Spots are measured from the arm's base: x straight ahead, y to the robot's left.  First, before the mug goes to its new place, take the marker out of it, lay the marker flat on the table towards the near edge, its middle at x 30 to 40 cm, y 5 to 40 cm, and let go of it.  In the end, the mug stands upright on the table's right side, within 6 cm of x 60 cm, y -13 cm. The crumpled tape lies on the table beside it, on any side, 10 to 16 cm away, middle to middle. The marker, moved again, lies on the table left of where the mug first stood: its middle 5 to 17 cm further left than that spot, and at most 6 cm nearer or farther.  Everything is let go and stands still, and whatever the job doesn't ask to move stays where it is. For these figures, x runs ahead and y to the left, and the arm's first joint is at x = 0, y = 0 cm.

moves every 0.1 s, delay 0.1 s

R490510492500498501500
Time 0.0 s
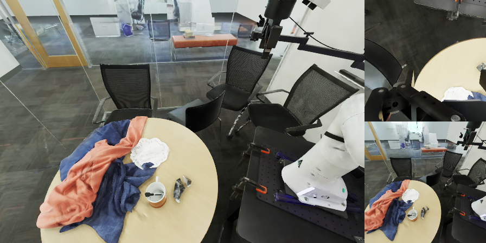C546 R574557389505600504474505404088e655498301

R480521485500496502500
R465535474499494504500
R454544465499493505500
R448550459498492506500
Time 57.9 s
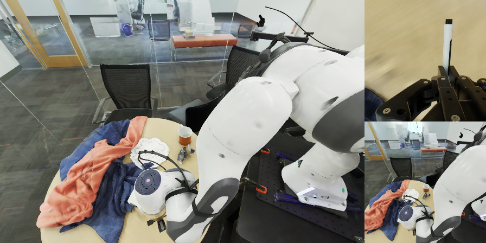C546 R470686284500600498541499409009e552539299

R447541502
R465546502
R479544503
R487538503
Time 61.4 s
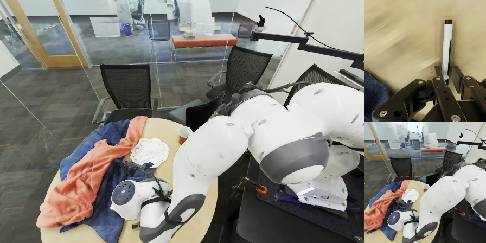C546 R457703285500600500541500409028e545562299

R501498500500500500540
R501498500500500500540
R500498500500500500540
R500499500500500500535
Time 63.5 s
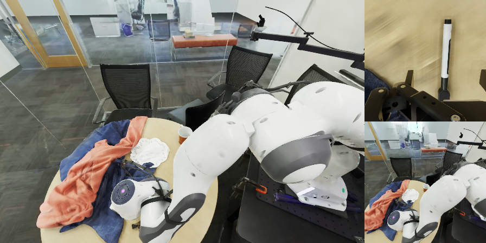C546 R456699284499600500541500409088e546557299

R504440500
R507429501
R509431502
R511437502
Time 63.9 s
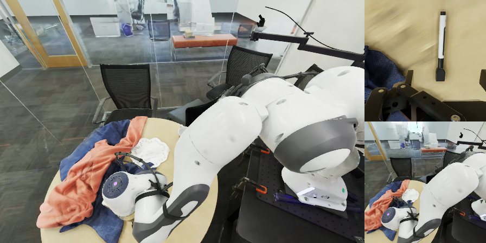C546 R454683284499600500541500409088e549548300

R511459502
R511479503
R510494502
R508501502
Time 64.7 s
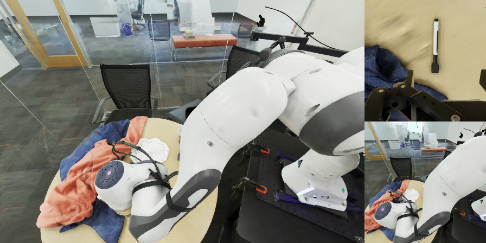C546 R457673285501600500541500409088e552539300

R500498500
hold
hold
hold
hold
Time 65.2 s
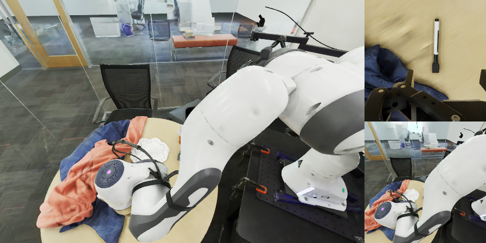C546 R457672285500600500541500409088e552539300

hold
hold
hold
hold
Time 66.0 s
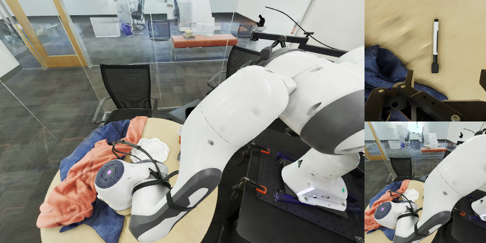C546 R457672285501600500541500409088e552539300

hold
hold
hold
hold
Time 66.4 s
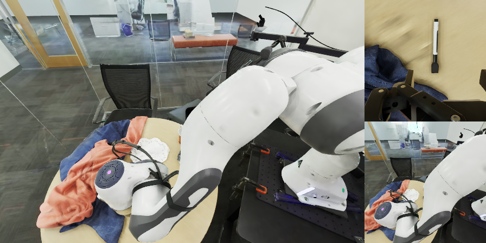C546 R457672285501600500541500409088e552539300

done
